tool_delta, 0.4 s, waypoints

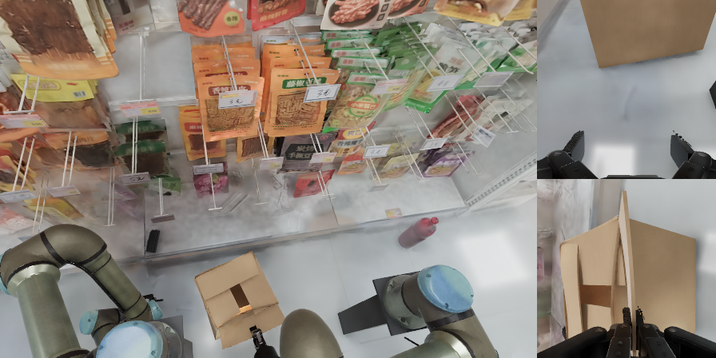R 64 1227 95, -27 71 66, 25 71 -66, 5. L -310 1483 183, 63 75 21, 23 7 -97, 88. Camera 1539, 8 86 50, 100 -9 0

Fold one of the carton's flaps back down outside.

R503499504500501500495 L500500500
